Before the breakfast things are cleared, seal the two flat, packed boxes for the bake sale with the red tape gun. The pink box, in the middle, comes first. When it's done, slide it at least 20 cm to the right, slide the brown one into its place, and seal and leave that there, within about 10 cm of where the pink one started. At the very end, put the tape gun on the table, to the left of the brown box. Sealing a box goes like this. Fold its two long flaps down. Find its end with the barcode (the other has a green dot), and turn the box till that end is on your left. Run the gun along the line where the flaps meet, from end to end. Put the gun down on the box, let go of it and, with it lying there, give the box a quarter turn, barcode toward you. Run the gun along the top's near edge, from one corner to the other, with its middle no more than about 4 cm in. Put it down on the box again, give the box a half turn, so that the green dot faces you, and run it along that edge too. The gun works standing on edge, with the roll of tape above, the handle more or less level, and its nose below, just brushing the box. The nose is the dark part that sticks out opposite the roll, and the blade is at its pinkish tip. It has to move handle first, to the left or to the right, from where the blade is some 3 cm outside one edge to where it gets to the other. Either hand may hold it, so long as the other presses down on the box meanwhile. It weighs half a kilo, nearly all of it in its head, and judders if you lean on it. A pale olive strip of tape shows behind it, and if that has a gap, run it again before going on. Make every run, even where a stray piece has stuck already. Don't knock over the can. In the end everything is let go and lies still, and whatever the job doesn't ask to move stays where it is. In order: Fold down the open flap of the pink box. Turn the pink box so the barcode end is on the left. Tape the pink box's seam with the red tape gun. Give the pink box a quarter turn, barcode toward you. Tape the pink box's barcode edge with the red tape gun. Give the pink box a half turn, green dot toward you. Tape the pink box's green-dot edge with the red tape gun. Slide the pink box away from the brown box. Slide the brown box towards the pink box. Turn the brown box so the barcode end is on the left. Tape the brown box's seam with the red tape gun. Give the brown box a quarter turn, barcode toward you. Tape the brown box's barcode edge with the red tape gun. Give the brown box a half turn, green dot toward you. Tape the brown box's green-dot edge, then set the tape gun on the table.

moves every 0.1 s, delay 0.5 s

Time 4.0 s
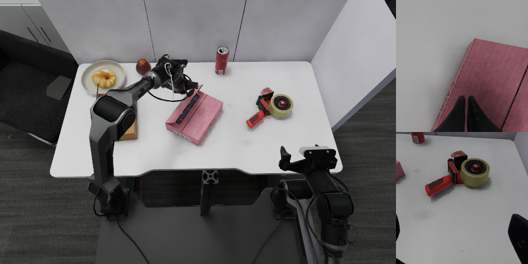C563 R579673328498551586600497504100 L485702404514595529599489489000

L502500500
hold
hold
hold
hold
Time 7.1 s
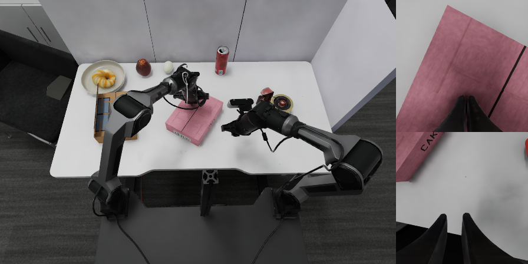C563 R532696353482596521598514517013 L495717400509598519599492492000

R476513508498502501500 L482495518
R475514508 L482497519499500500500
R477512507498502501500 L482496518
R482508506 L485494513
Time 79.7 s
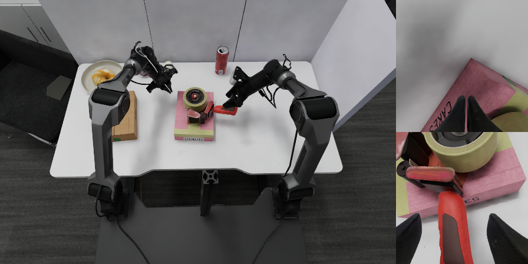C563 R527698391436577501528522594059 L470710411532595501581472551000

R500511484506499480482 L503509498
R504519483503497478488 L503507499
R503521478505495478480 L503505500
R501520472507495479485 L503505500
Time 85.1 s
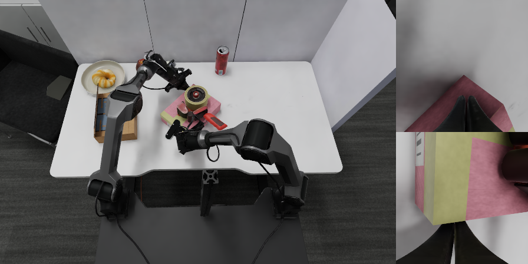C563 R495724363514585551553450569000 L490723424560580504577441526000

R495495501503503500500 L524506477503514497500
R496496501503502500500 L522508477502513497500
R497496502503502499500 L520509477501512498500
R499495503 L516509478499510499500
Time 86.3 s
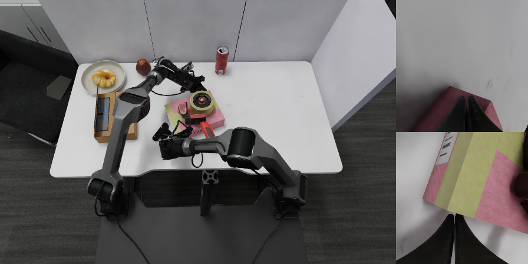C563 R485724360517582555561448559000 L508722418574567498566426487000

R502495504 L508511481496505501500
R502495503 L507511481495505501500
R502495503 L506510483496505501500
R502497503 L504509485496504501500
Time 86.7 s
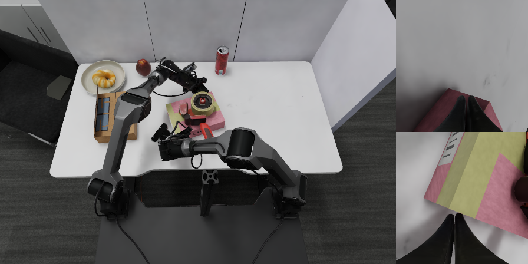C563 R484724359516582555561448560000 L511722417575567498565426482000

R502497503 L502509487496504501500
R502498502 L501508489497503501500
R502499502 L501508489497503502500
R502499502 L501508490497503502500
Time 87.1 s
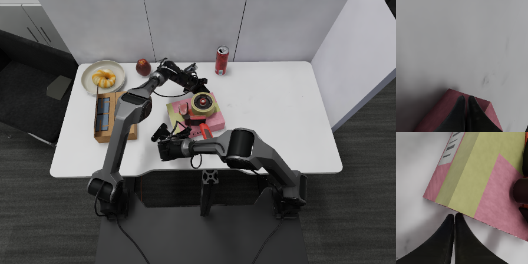C563 R484724359516581556561447559000 L512722416575566497565426481000

R502499502 L500507491497503501500
R502499502 L500507491497503501500
R502499502 L500507492497503502500
R502499502 L499507492498502501500
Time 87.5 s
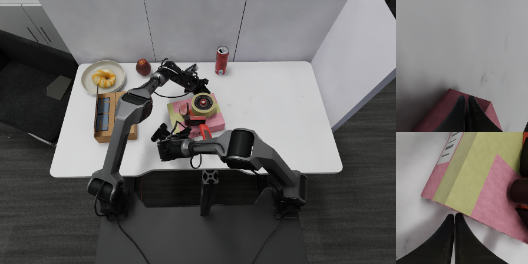C563 R484723359517581556561447559000 L512722415575566496564426481000

R502499502 L499507493498502501500
R502499502 L500506493498502501500
R501499502 L500505494498502501500
R501500502 L499506494498502501500
R501500501 L499506494498502502500
L499507493498502502500
L499507493498502502500
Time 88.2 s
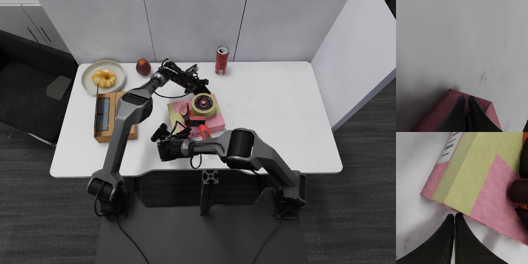C563 R484723359517581556561447559000 L513722415575566495564425481000

L499506493498502501500
L500506494498502501500
L500505494498502501500
L499506494498502501500
L499507493498502502500
R502488494 L498497498498502502500
R504476488 L497488503
R509461484498499504500 L495475511501499501500
R510453480495497508500 L492463521505495500500
R512459485491497512500 L489459527509489499500
R514468491488499515500 L487455532513485499500
R510480494488499515500 L487455535516484499500
R506483499488501517500 L483456537519481500500
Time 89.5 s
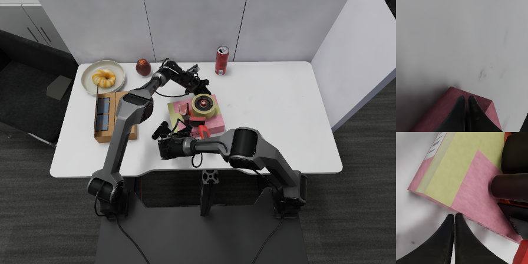C563 R486717360518580557562446557000 L513722413574567491565426482000

R502483503488503518500 L477458537520479501500
R497488500490502515500 L479462536518482500500
R493489505490505515500 L472461533520482501500
R489488511489508516500 L464459529521481503500
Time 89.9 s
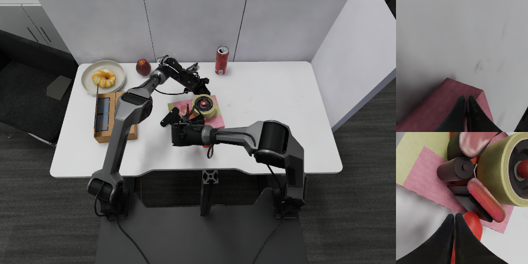C563 R495701362511584553569455557000 L512717412572569492567428483000

R486489517489510517500 L455460524522481504500
R484490518489511516500 L451460520522482504500
R484496511490508512500 L454463521520485503500
R484502511490508511500 L454466517516488501500
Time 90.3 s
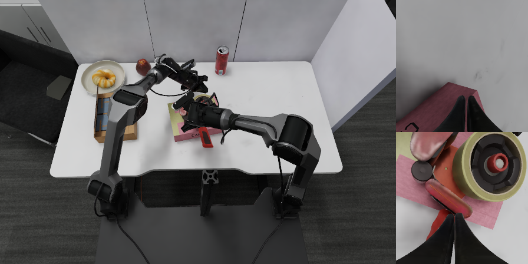C563 R501694367503590544579471554000 L509713414569572506572432484000

R484504513489508511500 L452468513513490500500
R483504512490507511500 L455470512511491500500
R483505513490508512500 L457470508509495498500
R483505515490508512500 L458470502507498496500
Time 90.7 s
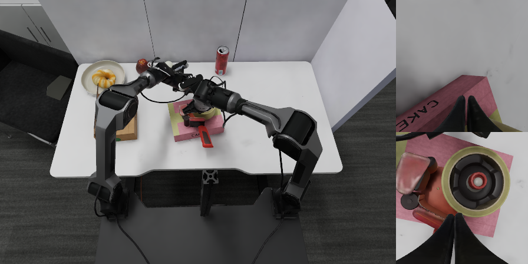C563 R502689377495593537590488542000 L500709410562575521578440482000

R483506513490507512500 L462471501506499495500
R484506514491507513500 L464472497505500495500
R484506516491508514500 L465473493505501495500
R483506514492506513500 L468474495505501496500
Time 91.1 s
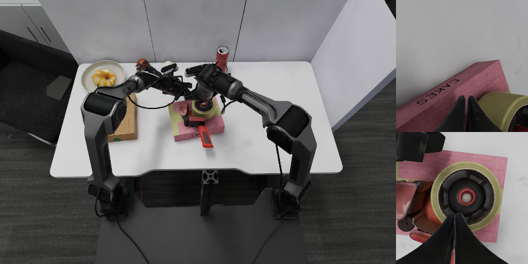C563 R503688385492595530595499530000 L489707405560576524580443479000

R483506514492507514500 L469479492506499499500
R483506515492508516500 L470484489507498502500
R481505513493507515500 L473487492507497503500
R482507514493507515500 L478489490508497506500
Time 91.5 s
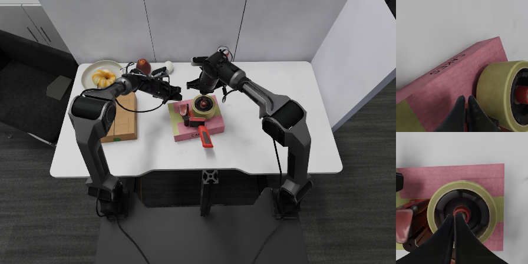C563 R504688393486596523598511516000 L481704396565574516575439475000

R482508515492508516500 L482491486509497508500
R481508512492507515500 L484491490510496508500
R481512510491508515500 L493492491512496509500
R480516509490509515500 L500493492513497510500
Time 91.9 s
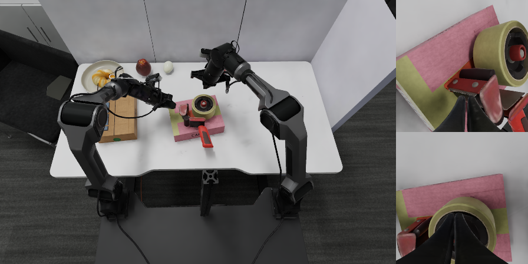C563 R506689401478596519597522503000 L475703385568573508572437471000

R480516507491508514500 L502493496513496509500
R480519507490508513500 L507496499514496508500
R479522507490508514500 L512498500515497508500
R478520505490508513500 L513497504515497506500
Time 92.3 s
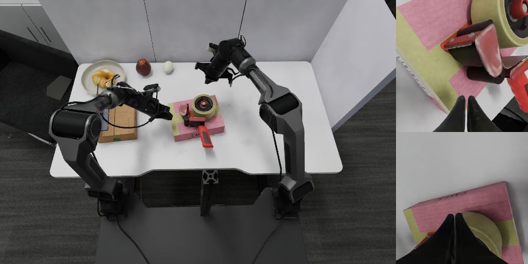C563 R508692409469594516594533489000 L473704372563578504574442466000

R479523503489508512500 L513497509516497504500
R478522503490508511500 L513496513516497502500
R478520501491507511500 L513494516515496501500
R478517500492505510500 L510491519514495500500
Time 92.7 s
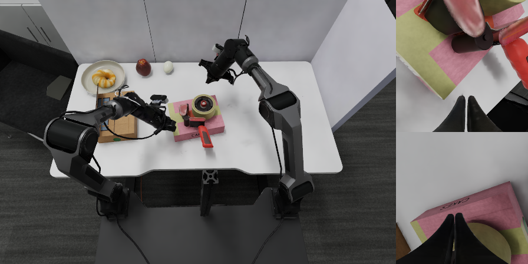C563 R509697413461592510588540474000 L477706361555584502576451457000

R478514499494503508500 L506491523512493498500
R478512498496502507500 L503492526511492498500
R478511497497501506500 L502492527511492497500
R477510497497500506500 L502492527510492497500
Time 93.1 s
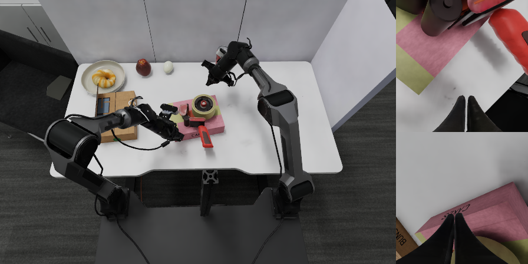C563 R509705415456589504581542459000 L483711353549587504576460448000

R478511497497500506500 L502492527509492497500
R478511497497500506500 L502492527509492497500
R478510497497501506500 L502493527509492497500
R478507496498500506500 L501491528509492496500
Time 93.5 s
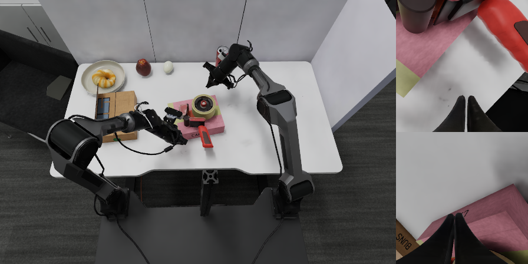C563 R510709416453588501577542452000 L485712351547588506575464445000

R478504496499500505500 L500489529509491496500
R478502496499499505500 L500487529509491497500
R478501496499499505500 L499487530509491497500
R478501496500499505500 L499487529509491497500
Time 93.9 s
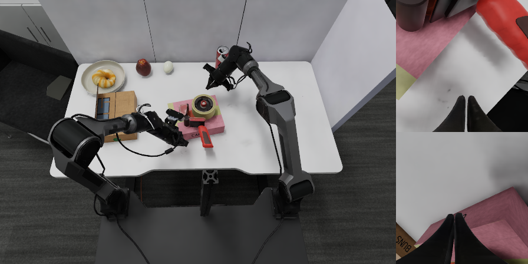C563 R510713417452588499576542450000 L486714350547588506574464444000

R478501496500500505500 L499487529509491497500
R482501496500499504500 L500488526507492497500
R486502497 L500489520506494497500
R492503498 L501491512504496498500
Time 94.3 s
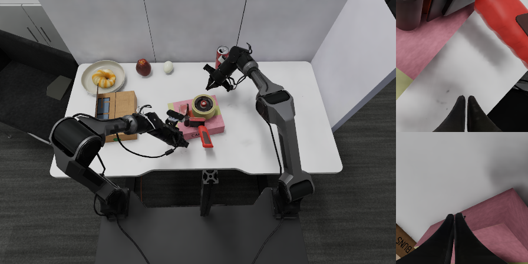C563 R510714417451587499575542449000 L487715350547588506574464443000

R497501500 L501495505
L501498502
hold
hold
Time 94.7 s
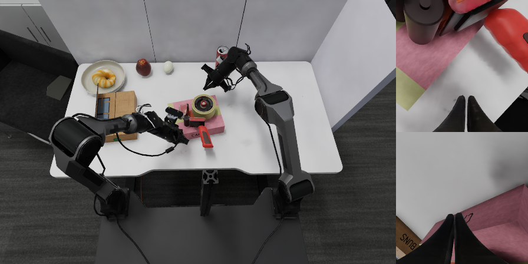C563 R506714416448586498574544449000 L486714355548587513576466445000

hold
hold
hold
R501509499497502501500 L499510498500502500500
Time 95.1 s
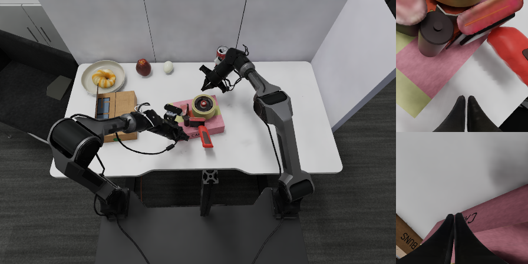C563 R504714416447585498574544449000 L487712357548586516578466446000

R502518499494503502500 L499519497501504500500
R503526497492503502500 L496529497501504502500
R504532495491503501500 L492535497500503503500
R507525490493503501500 L491527504500501503500
R507515485496502501500 L491518511
R511507487498502500500 L488511512499501502500
R516504488497501498500 L486507512500502502500
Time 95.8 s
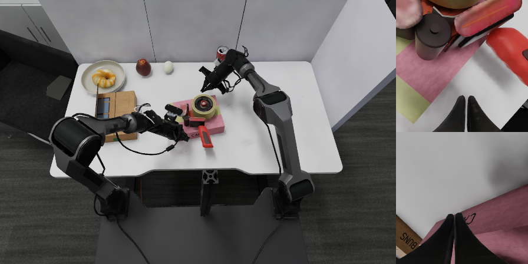C563 R504717415446584496573544447000 L487714357550585517576467444000

R523505484494501496500 L482505516501502503500
R529506481492502494500 L477506521501502505500
R533508477491502493500 L474506527501502506500
R534510473489503492500 L474506531500502506500
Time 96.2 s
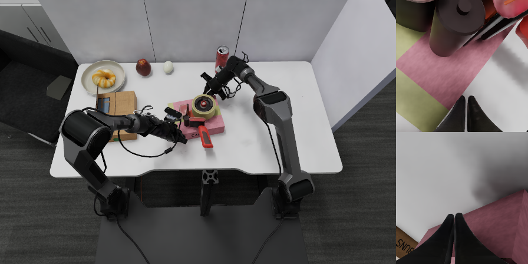C563 R505723413444583495569543442000 L485721359548586517575469442000

R533512468489503490500 L475507534498503505500
R532513464488503489500 L477507536497503504500
R529514461487504489500 L482505537496505503500
R525513457487504489500 L486503536495506502500
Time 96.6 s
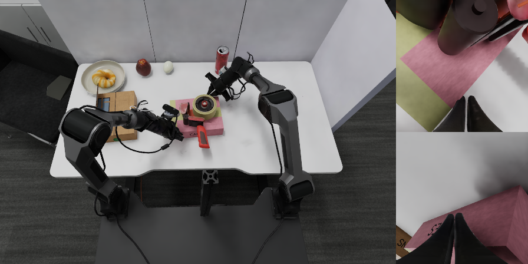C563 R510722411445583496567541438000 L481721363549586514572469438000

R520513453486504490500 L491502535495507500500
R515513451486503491500 L494502535495507498500
R509512449486503493500 L499501535495507496500
R504509449487504494500 L502501533495507495500
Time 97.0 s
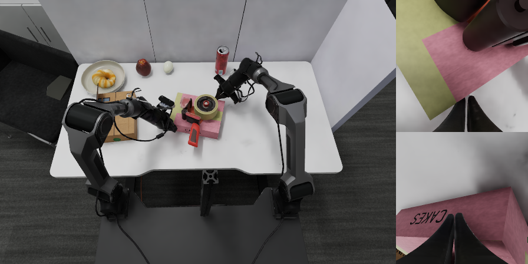C563 R520721406451587496564534431000 L475722373546588509570470435000

R498506450488504496500 L506501530495507494500
R495503455489504498500 L508501526495507494500
R494501468492502499500 L508501516496505495500
R492500473493502500500 L509501511497503495500
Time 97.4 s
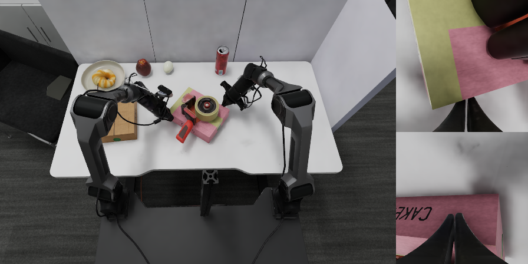C563 R527722397458591493561523424000 L471722384547588500564466431000

R490499475494502501500 L509501510498502495500
R489499476494502502500 L510501509498502494500
R489499477494502502500 L510501507498502494500
R490499482495501502500 L510501504498501495500
